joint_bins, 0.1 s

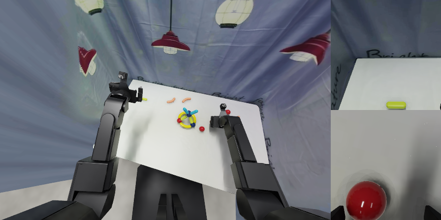R joints 0 9 -5 -81 -8 0 60, 488 -299 37, 37 -5 -93, -10 -100 1, 65. L joints 3 -8 -4 105 0 -4 -39, 589 203 266, 92 -6 -38, -13 -98 -15, 99. Torso joints 0. Base. Camera 220 26 672, 50 0 -87, 0 -100 -1

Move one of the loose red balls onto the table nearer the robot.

127 128 128 131 128 128 126 166 128 128 128 128 128 128 128 253 128 128 128 128
